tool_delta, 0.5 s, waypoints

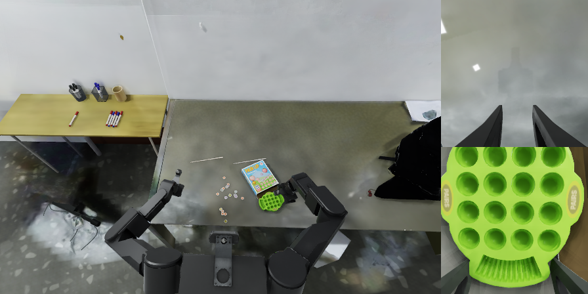R 328 1312 523, -34 94 -10, -29 -1 96, 71. L -271 1249 546, 8 96 27, 95 0 -30, 28. Camera 1330, -2 83 56, 100 2 0

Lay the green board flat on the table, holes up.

R514496466501500500459 L500500500500500500501
